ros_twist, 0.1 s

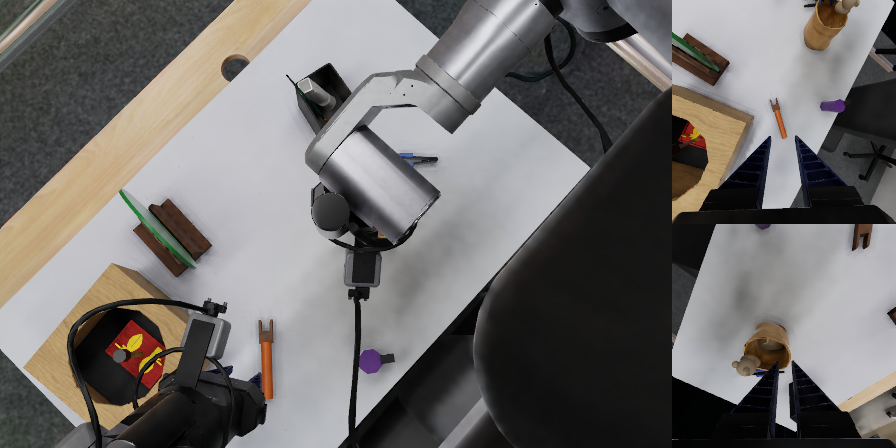R 267 -83 101, 0 0 -100, 76 65 -1, 20. L 229 174 135, 4 -42 -91, -85 -49 19, 37. Camera 176 60 995, 11 -12 -99, -74 -68 0

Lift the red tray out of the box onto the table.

right_twist: {linear: {x: 0.000, y: 0.000, z: 0.000}, angular: {x: 0.00, y: 0.00, z: 0.00}}
right_gripper: {position: 0.020}
left_twist: {linear: {x: 0.195, y: 0.166, z: 0.001}, angular: {x: 0.69, y: 0.22, z: 0.81}}
left_gripper: {position: 0.036}
